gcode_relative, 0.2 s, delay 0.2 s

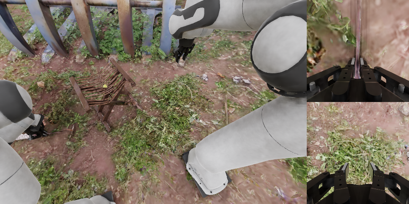R 513 -404 318, 8 0 -100, 14 -99 1, 41. L 524 530 28, -2 1 -100, -96 27 2, 8. Camera -1 -1 802, 51 -22 -83, -40 -92 0

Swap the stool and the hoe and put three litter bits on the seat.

T1 G91 G1 X-2.0 Y-20.7 Z-4.7 A0.2 B-0.1 C-0.1 S40.6
T2 G91 G1 X0.5 Y-0.2 Z0.2 A-0.1 B0.0 C-0.1 S49.9
